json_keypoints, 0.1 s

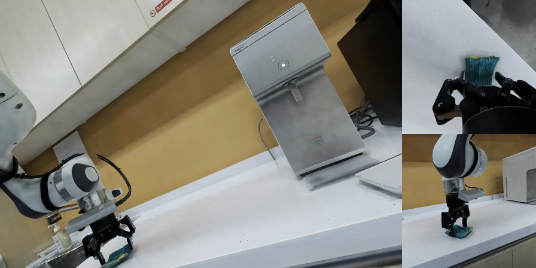R 490 328 9, 0 2 -100, -58 82 1, 85. Camera 45 -282 210, 93 36 5, 35 -83 -44
{"arm": {"points": [489.5, 325.7, 129.0, 519.9, 285.2, 8.3, 459.3, 370.5, 9.7]}}

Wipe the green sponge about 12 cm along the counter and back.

{"arm": {"points": [495.5, 330.6, 133.9, 526.1, 288.0, 14.0, 464.8, 372.7, 13.9]}}
